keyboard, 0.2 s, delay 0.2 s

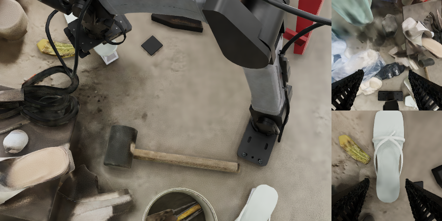R -140 691 355, -13 97 19, 83 1 55, 78. L -208 449 -178, -44 88 19, 38 -1 92, 94. Camera 761, 1 97 26, 100 -1 0

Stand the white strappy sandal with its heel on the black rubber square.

R> d1 f1
